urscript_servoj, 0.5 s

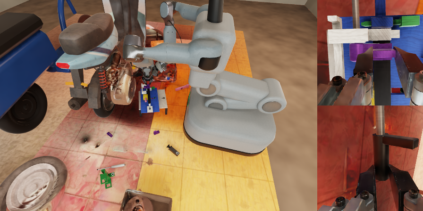R joints 23 60 -136 100 43 -18 50, 474 -215 174, 73 23 -65, 61 21 76, 15. L joints -28 -83 104 -91 -102 27 -10, 403 -91 198, 11 -29 -95, -95 -32 -1, 22. Camera 63 880 1126, 16 -63 -76, -97 -25 0
servoj([0.4101, 1.0458, -2.3810, 1.7467, 0.7453, -0.3134, 0.8793]) # right
rq_move(218) # right
servoj([-0.4824, -1.4448, 1.8167, -1.5839, -1.7801, 0.4758, -0.1797]) # left
rq_move(200) # left

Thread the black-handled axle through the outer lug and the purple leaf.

servoj([0.4101, 1.0418, -2.3847, 1.7437, 0.7485, -0.3165, 0.8830]) # right
rq_move(255) # right
servoj([-0.4830, -1.4448, 1.8155, -1.5840, -1.7801, 0.4760, -0.1792]) # left
rq_move(255) # left
